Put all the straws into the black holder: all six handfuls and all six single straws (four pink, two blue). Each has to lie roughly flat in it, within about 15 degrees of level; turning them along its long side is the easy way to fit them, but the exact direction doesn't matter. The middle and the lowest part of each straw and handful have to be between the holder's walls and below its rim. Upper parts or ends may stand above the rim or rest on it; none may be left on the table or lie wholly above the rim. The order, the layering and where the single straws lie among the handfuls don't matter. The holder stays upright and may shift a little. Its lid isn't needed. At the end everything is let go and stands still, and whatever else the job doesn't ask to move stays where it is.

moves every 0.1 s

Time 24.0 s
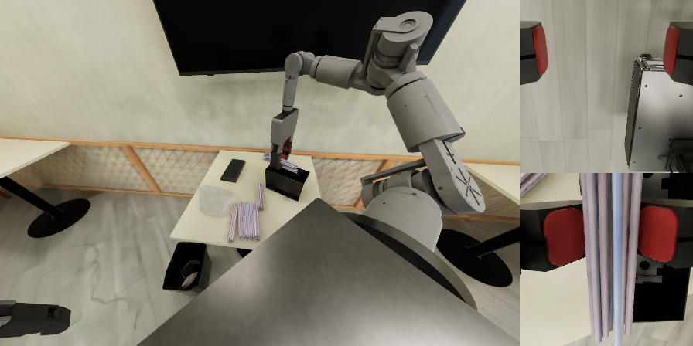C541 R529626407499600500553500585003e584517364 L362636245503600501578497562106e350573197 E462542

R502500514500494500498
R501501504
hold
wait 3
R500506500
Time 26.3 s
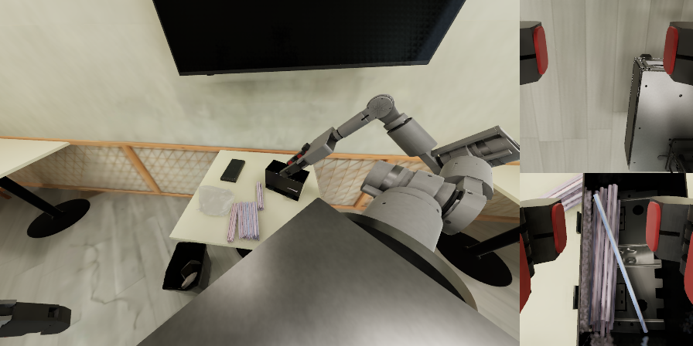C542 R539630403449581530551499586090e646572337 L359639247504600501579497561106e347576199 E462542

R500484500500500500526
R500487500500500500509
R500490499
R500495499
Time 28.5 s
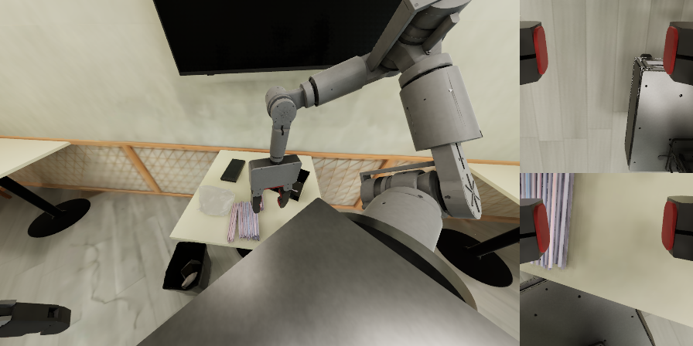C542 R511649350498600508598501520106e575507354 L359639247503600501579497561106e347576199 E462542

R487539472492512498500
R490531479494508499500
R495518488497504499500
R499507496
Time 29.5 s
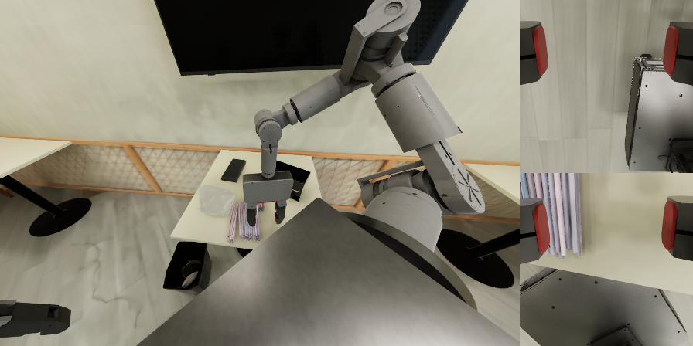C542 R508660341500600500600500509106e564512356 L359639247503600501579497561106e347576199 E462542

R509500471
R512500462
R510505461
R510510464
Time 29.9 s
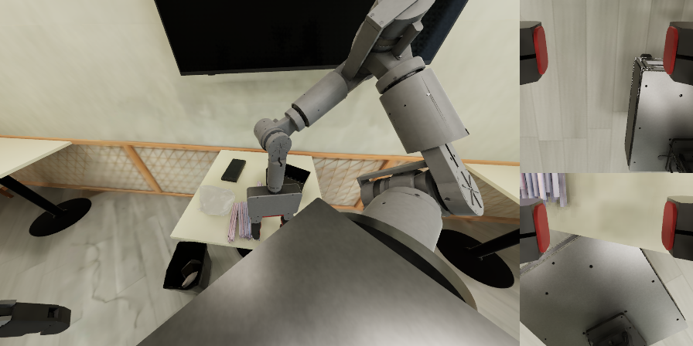C542 R513662325501600500600499509106e560508351 L359639247503600501579497561106e347576199 E462542

R506518478
R502525491
R501527497
R501526498
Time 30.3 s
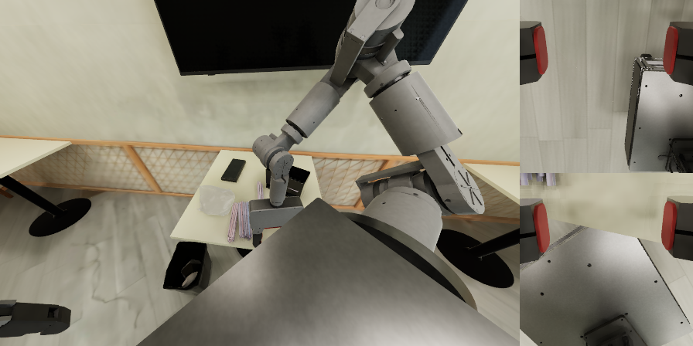C542 R514671321500600500600500509106e552510349 L359639247503600501579497561106e347576199 E462542

R500518501
R499511503
R499505508500501500500
R499501512
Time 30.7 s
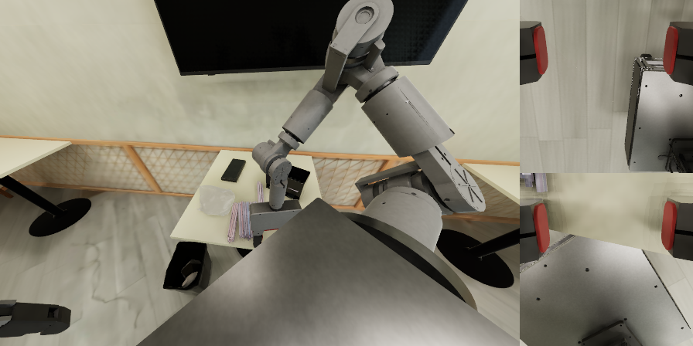C542 R514676323500600501600500510106e549513351 L359639247503600501579497561106e347576199 E462542

R499500515
R499500518
R498500521
R498500523499501500500
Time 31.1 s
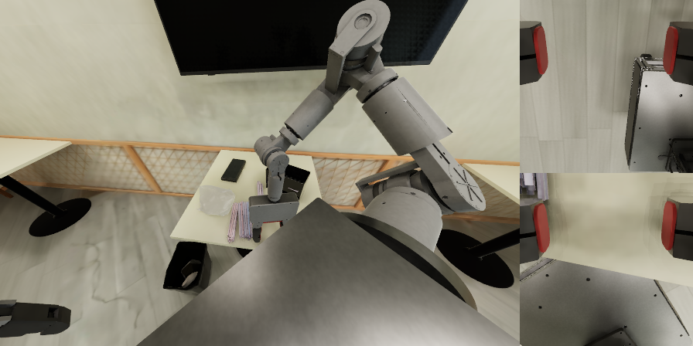C542 R513675331500600500600500510106e554515355 L359639247503600501579497561106e347576199 E462542

R499500525
R499500526500501500500
R498500526
R498501526500501500500
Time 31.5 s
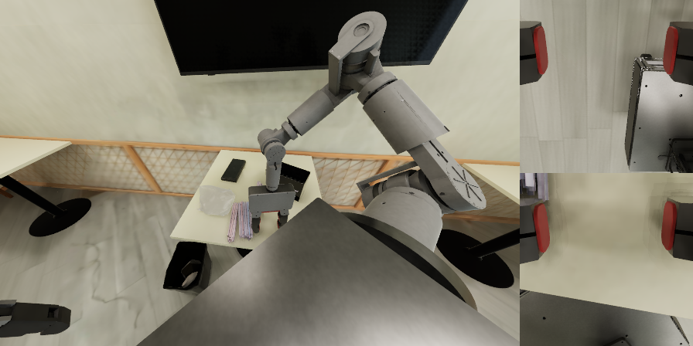C542 R512675343500600500600500508106e560518359 L359639247503600501579497561106e347576199 E462542

R498501526
R498500526500501500500
R499500525
R499500524500501500500
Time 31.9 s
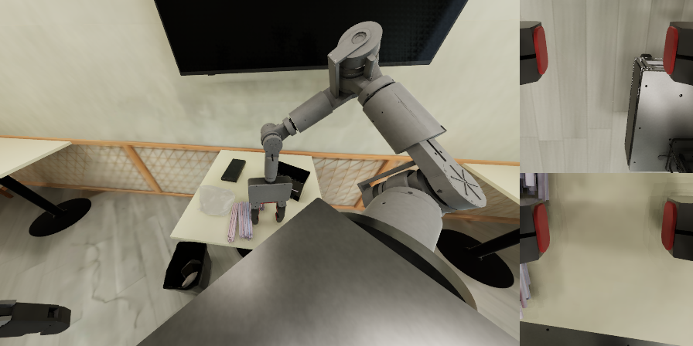C542 R511675354500600500600500507106e564521362 L359639247503600501579497561106e347576199 E462542

R499500521
R498500519
R499500516
R499500513500501500500
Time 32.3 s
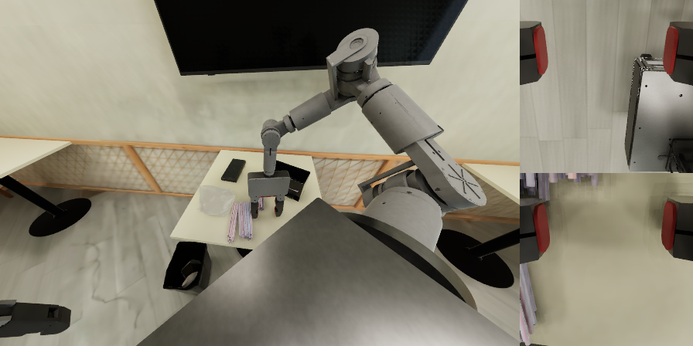C542 R510675362500600500600500506106e565523364 L359639247503600501579497561106e347576199 E462542

R499500508
R500500505
R500498501
R500496497
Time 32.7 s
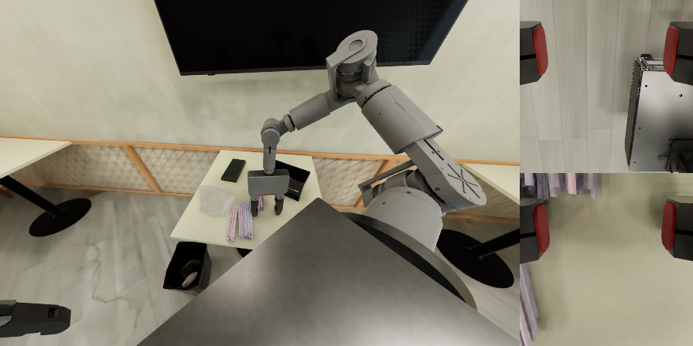C542 R510675363500600500600500506106e566523364 L359639247503600501579497561106e347576199 E462542

R501486497
R501477498
R497473504
R495473509
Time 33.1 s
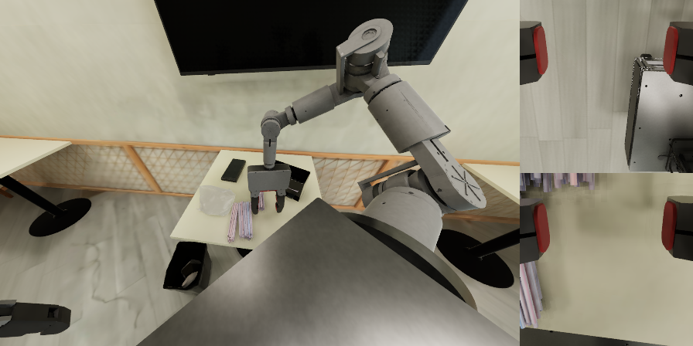C542 R511666363501600500600499506106e568521363 L359639247503600501579497561106e347576199 E462542

R489483522
R484493534
R482498541
R481500544
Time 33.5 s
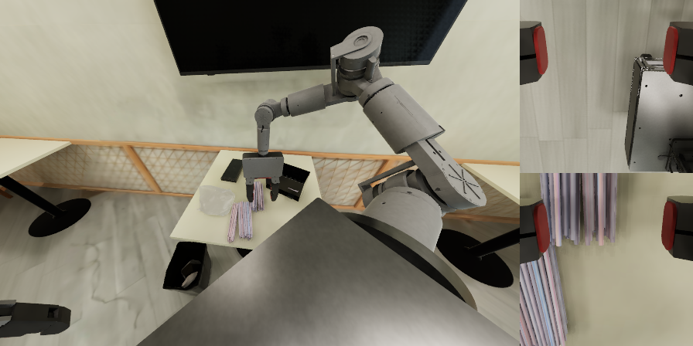C542 R503662380500600501600500505106e565524364 L359639247503600501579497561106e347576199 E462542

R481501541
R483500537
R490501522
R494501511
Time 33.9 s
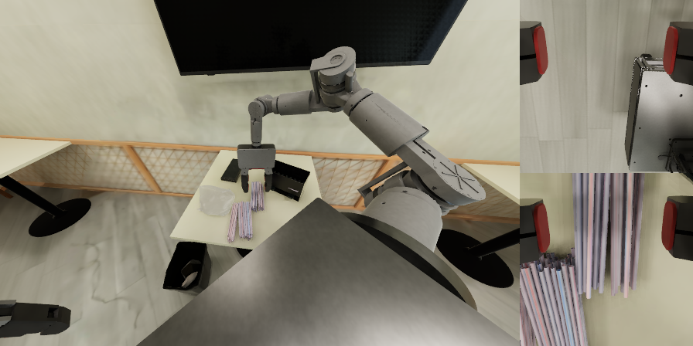C542 R497662394500600501600500505106e558531366 L359639247503600501579497561106e347576199 E462542

R497501504
hold
hold
hold
R500504500500501500500
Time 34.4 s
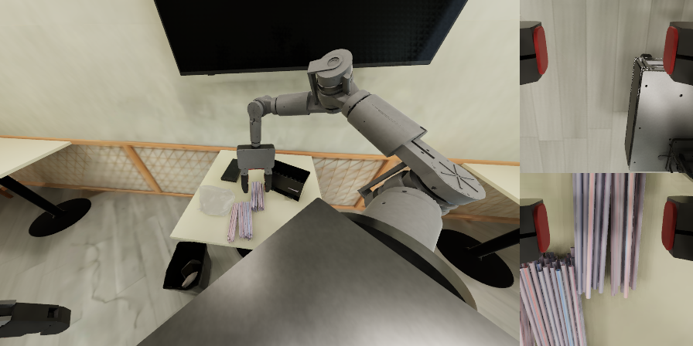C542 R497662394500600500600500505106e557533366 L359639247503600501579497561106e347576199 E462542

R501508500
R502514499500502500500
R501519499
R501521500
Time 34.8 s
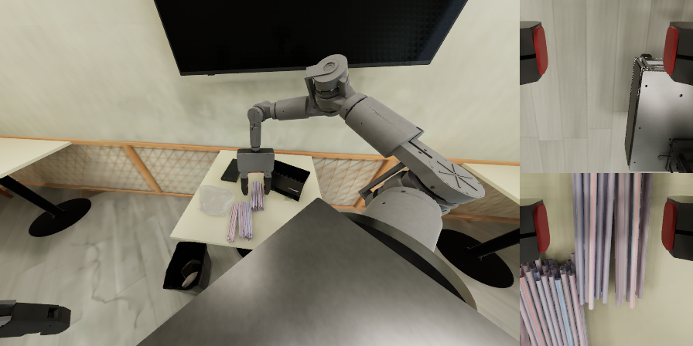C542 R496668394500600500600500503106e556535367 L359639247503600501579497561106e347576199 E462542

R501522500
R501517500
R500511500
R500505500
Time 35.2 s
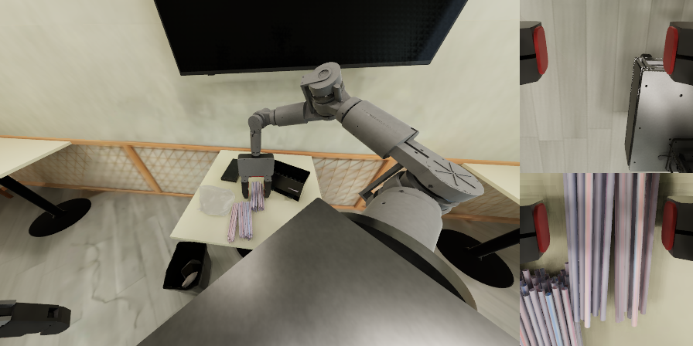C542 R496675393500600500600500503106e555538368 L359639247503600501579497561106e347576199 E462542

hold
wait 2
R501500500500502500500
R503500500
R503500500500502500500
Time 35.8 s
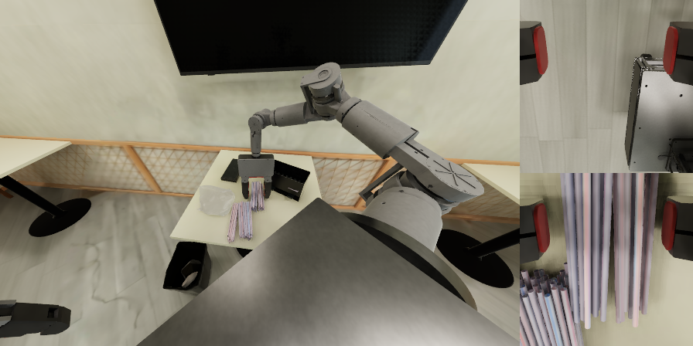C542 R497675393500600500600500501106e555538368 L359639247503600501579497561106e347576199 E462542

hold
R500501500500501500460
R500502500500500500460
R500503500500500500460
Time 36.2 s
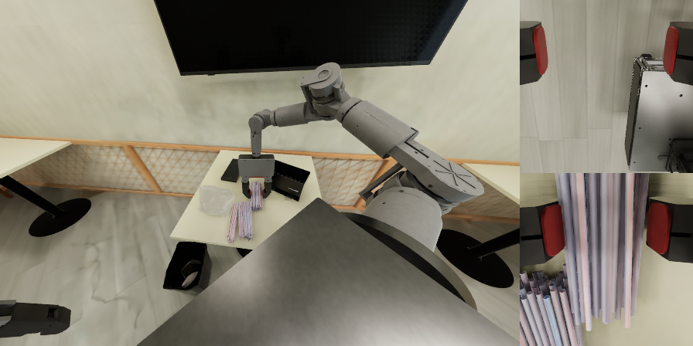C542 R497675393500600500600500501056e556538368 L359639247503600501579497561106e347576199 E462542

R500503500500500500460
R500501500500500500460
R501500500500501500466
R501498500500501500471
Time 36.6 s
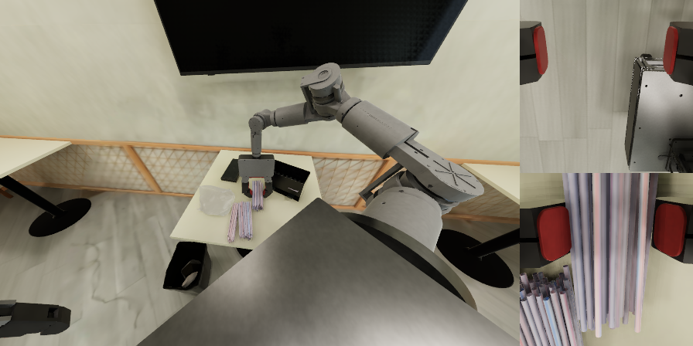C542 R497676393500600500600500501039e556538368 L359639247503600501579497561106e347576199 E462542

R500497500500500500471
R500485500500500500471
R500473500
R500461500
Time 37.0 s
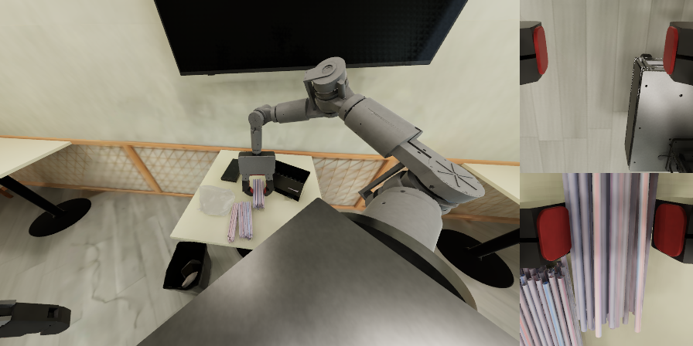C542 R498669392501600500600499501039e557535367 L359639247503600501579497561106e347576199 E462542

R500454500
R500449500
R500446500
R504448503500497500490
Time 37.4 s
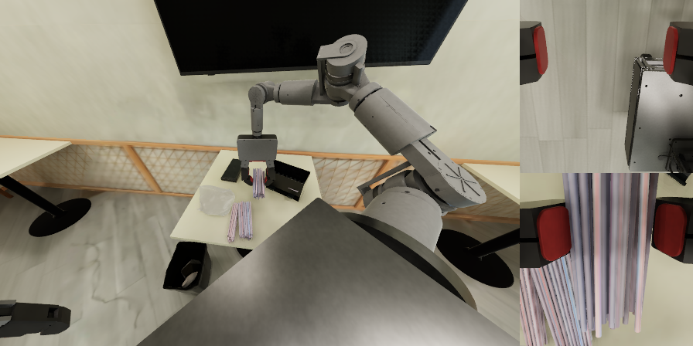C542 R499647393500600500600500501039e559525364 L359639247503600501579497561106e347576199 E462542

R509451505500493500490
R518460510500487500490
R525467515500482500490
R531480518499477501490
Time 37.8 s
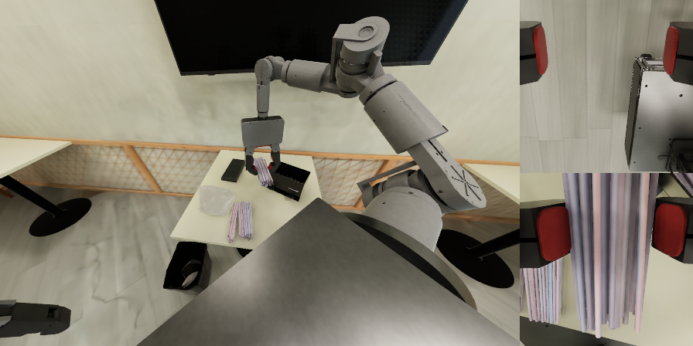C542 R506631398500600500597500526039e564520362 L359639247503600501579497561106e347576199 E462542

R537493521500474500490
R539498523500473500490
R539500524500471500490
R538500523500473500490
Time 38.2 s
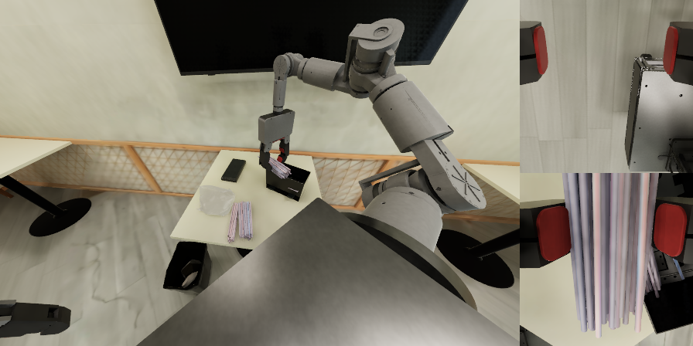C542 R522630408500600500577500564039e574521364 L359639247503600501579497561106e347576199 E462542

R537500522500474500490
R532500518500478500490
R527501515500482500490
R518501510500488500490
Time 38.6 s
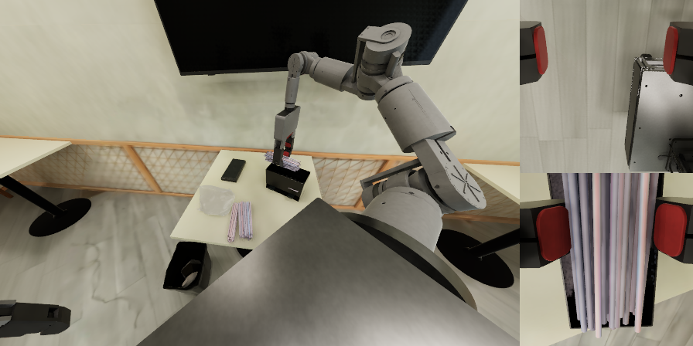C542 R534629416499600501554500584038e580523365 L359639247503600501579497561106e347576199 E462542

R510500506500493500490
R504500502
hold
hold
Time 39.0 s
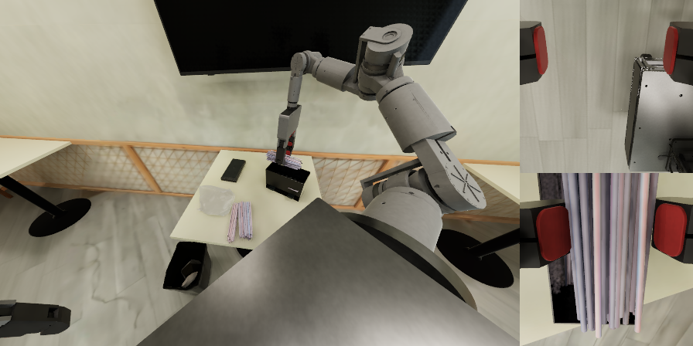C542 R536628417499600501550500587038e582523366 L359639247503600501579497561106e347576199 E462542

hold
R502506500
R503512499
R504517499502500504490
R504521500505500508490
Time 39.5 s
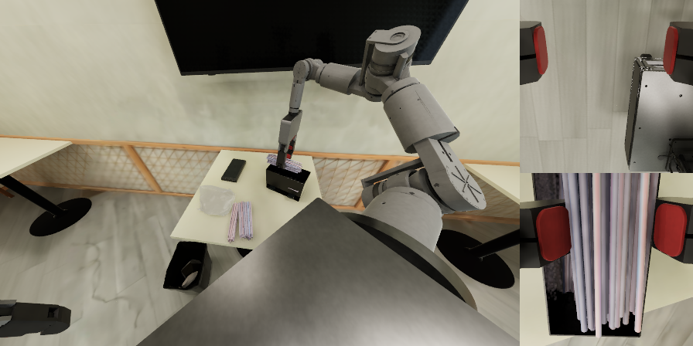C541 R537632417496600502548500588038e592522365 L362636245503600501578497562106e350573197 E462542

R504515500509501515490
R501505501513501522490
R501499501514501524490
R501496500514500525490
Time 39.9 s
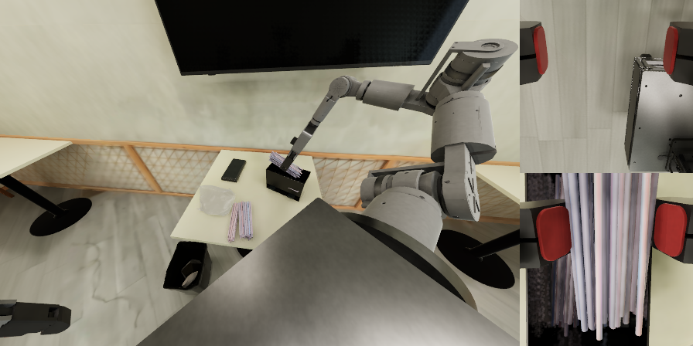C541 R539634417466592520549499587038e628532353 L362636245504600501578497562106e350573197 E462542

R506494496512500521490
R513495493510501516490
R511494494506500509490
R507493495502500503490
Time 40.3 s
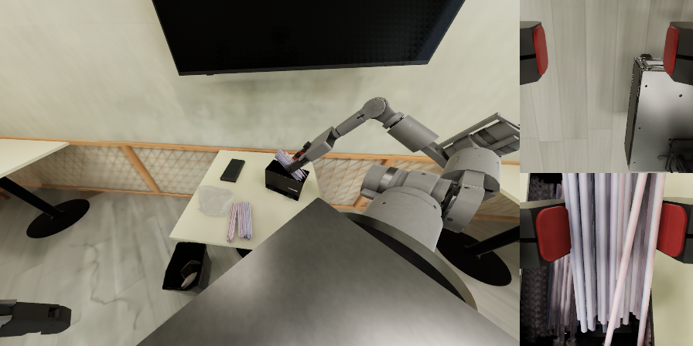C542 R545635414450581530551500586038e647567337 L359639247504600501579497561106e347576199 E462542

R506496496500500501540
R501496499500500501540
R500493500500500500540
R500488500500500500535
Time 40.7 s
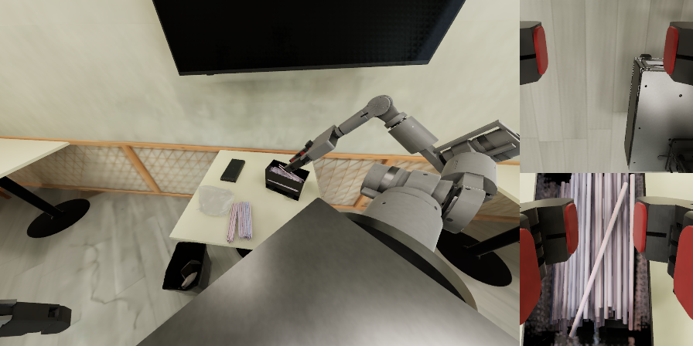C542 R545633413450581530551499586081e647570337 L359639247504600501579497561106e347576199 E462542

R499484500500500500540
R499483500500500500510
R499486500
R500491499
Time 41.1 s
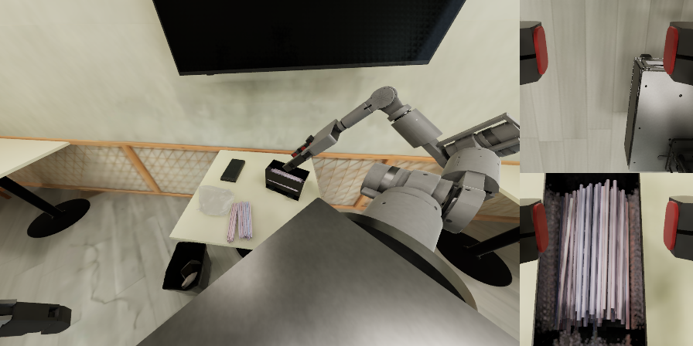C542 R545626413450581530551499586106e647566338 L359639247504600501579497561106e347576199 E462542

R500495499
hold
hold
hold
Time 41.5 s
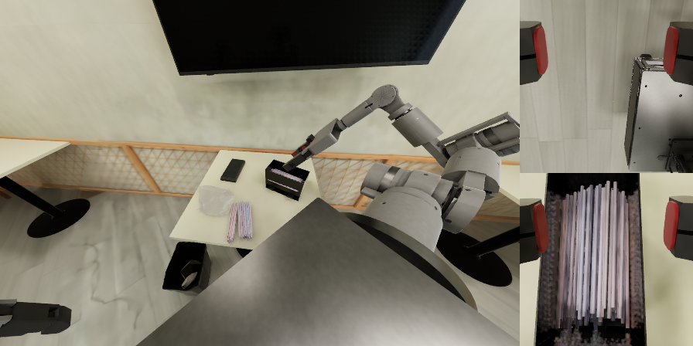C542 R545626413450581530551499586106e646565338 L359639247504600501579497561106e347576199 E462542

R497500496499502499500
R494500492499503498500
R489500483498506496500
R485500476496509495500
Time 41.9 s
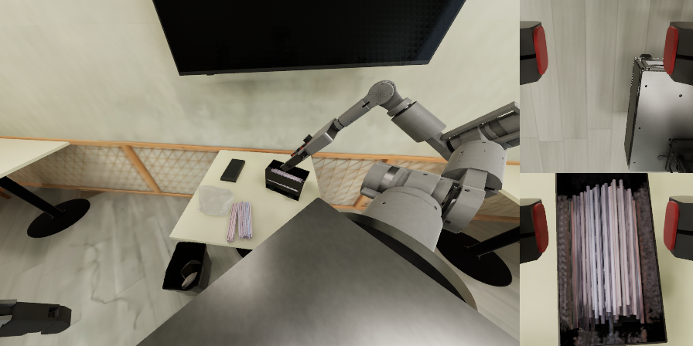C542 R542625408455583532558500582106e644556340 L359639247504600501579497561106e347576199 E462542

R480500469495511494500
R476501464494513492500
R473501459493515491500
R471500456492516491500
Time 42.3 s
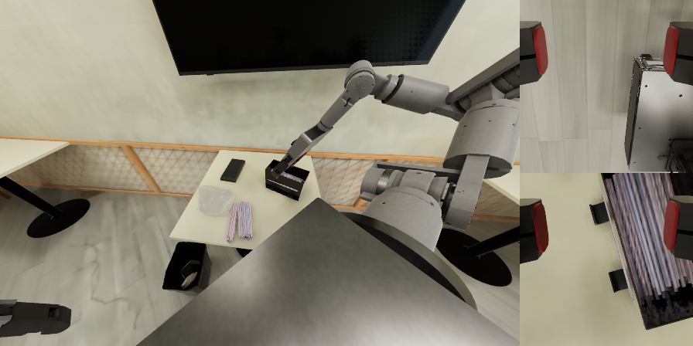C542 R531624392471591531574501567106e630528346 L359639247504600501579497561106e347576199 E462542

R469505452491517491500
R468509449490518492500
R469520449489517493500
R468529450489517493500
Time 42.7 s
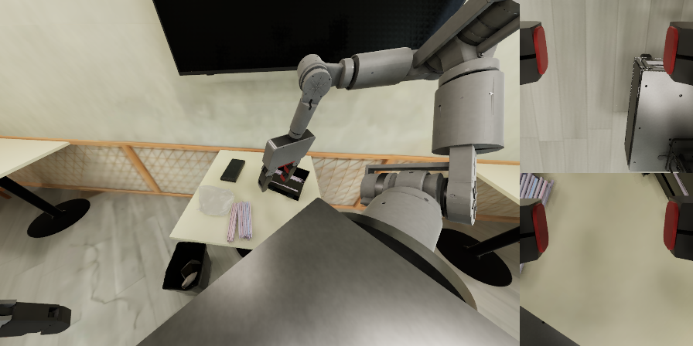C542 R517631371488597521589501545106e597508351 L359639247504600501579497561106e347576199 E462542

R470537452489517494500
R472542454489516495500
R475543459490514496500
R478543463491513497500
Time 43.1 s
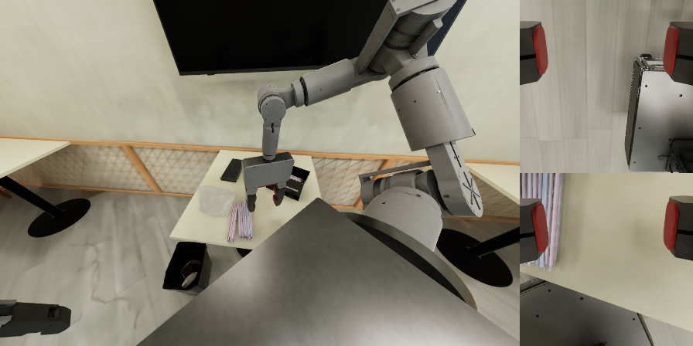C542 R505648352498600508597500523106e570510355 L359639247503600501579497561106e347576199 E462542

R482537470493511498500
R486532476494508499500
R492520485496505500500
R495510493
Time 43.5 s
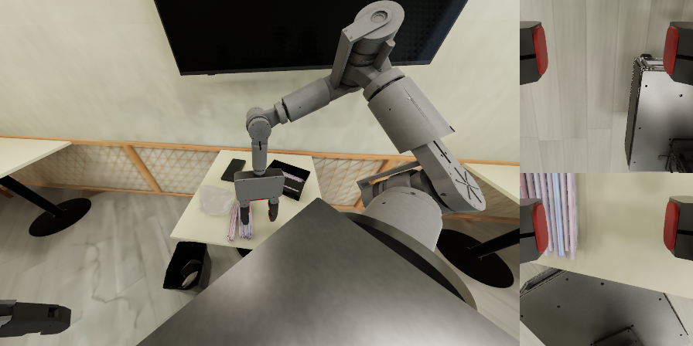C542 R500659343500600500599500512106e560516358 L359639247503600501579497561106e347576199 E462542

R499504497
hold
hold
hold
R502500492
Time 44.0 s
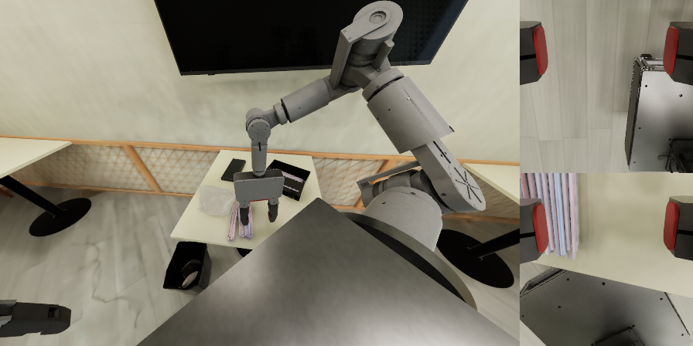C542 R500660343499600500599501512106e559515357 L359639247503600501579497561106e347576199 E462542

R505500483
R509501470
R512500462
R512505462
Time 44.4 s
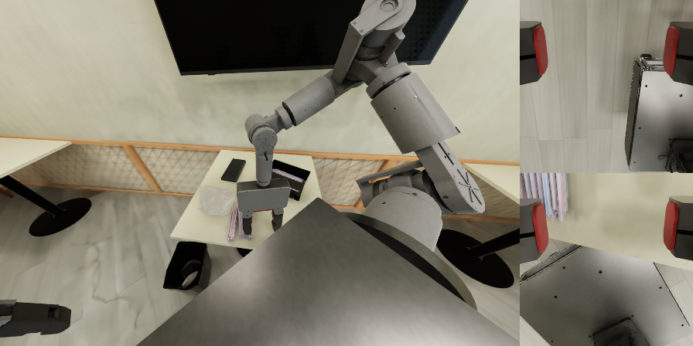C542 R504660330500600500599500511106e557512353 L359639247503600501579497561106e347576199 E462542

R510510465
R506518477
R503525490
R502527497
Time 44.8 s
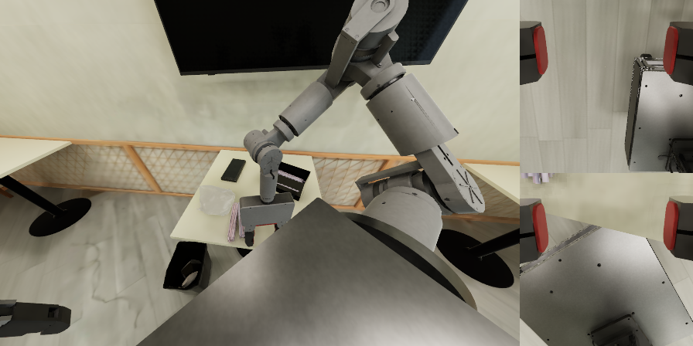C542 R506668322499600500599501512106e551512350 L359639247503600501579497561106e347576199 E462542

R501526499
R500518502
R500511504
R499505508
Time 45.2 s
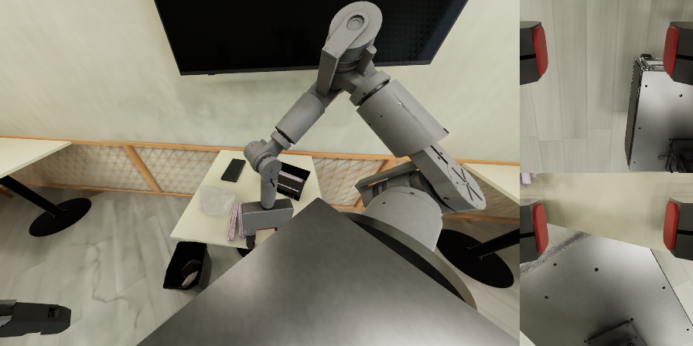C542 R506675323500600500599500512106e547516352 L359639247503600501579497561106e347576199 E462542

R498501513500501500500
R498500517
R498500520
R497500522
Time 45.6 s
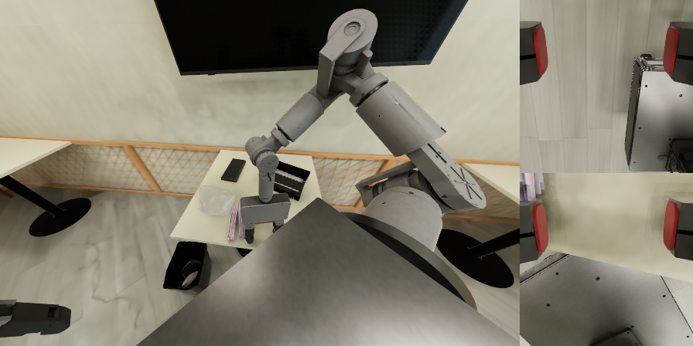C542 R505676330499600500599501512106e550518355 L359639247503600501579497561106e347576199 E462542

R497500524500501500500
R497500526
R497500526500502500500
R497500526
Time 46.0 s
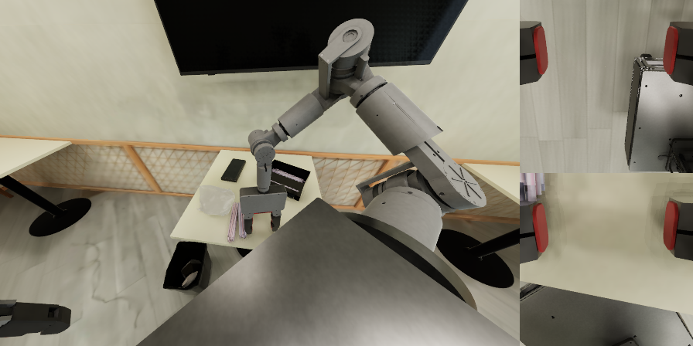C542 R503675341499600500599501510106e554521359 L359639247503600501579497561106e347576199 E462542

R497500526
R497500524
R498500523500501499500
R498500520
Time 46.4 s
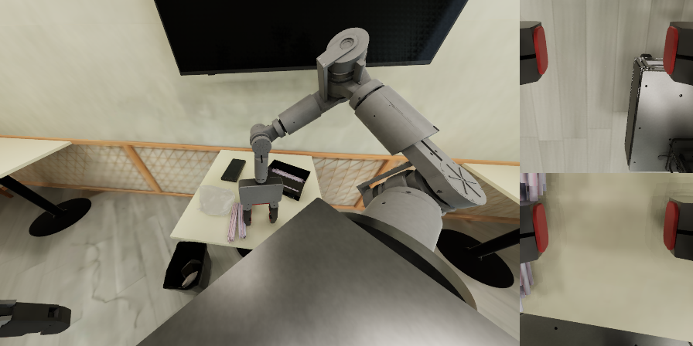C542 R501675352500600501600500509106e556524362 L359639247503600501579497561106e347576199 E462542

R498500517500501500500
R499500514
R499500511
R499500505
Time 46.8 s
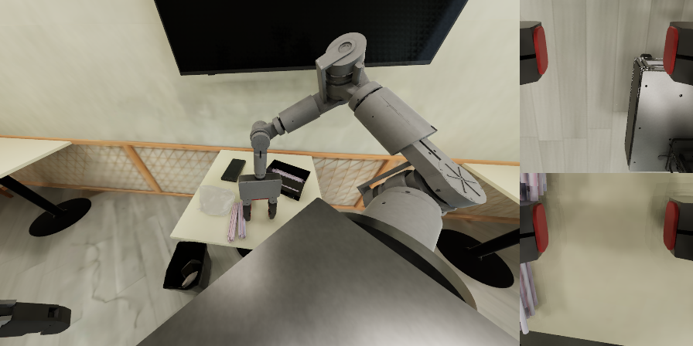C542 R501675357500600501600500508106e558525363 L359639247503600501579497561106e347576199 E462542

hold
R501493498
R501486496
R500478498
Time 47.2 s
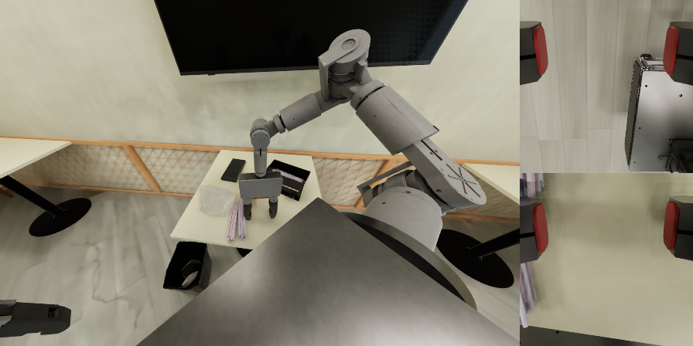C542 R502672357500600500600500508106e559524362 L359639247503600501579497561106e347576199 E462542

R499472500
R494476512
R488482523
R482491534
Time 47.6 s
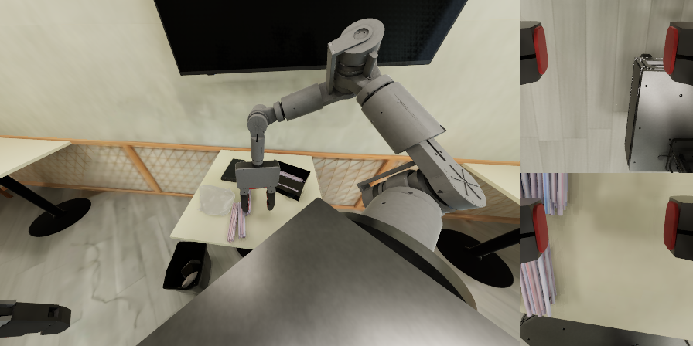C542 R498662364500600501600500508106e559522361 L359639247503600501579497561106e347576199 E462542

R478498541
R478500544
R479501543
R482501534
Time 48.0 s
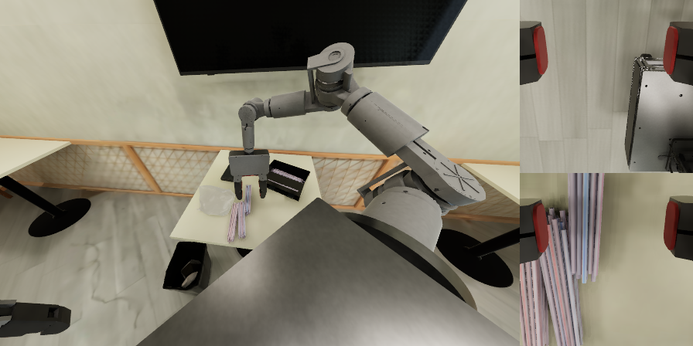C542 R488662384499600501600501507106e552530363 L359639247503600501579497561106e347576199 E462542

R486501525
R493501513
R499502502
hold
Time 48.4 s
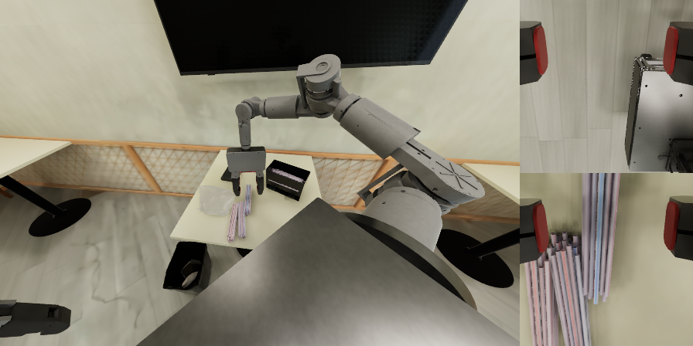C542 R486662388500600501600500507106e548535363 L359639247503600501579497561106e347576199 E462542

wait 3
R500504498500503500500
R499508496500505500500
R499514497500505500500
R501519497500505500500
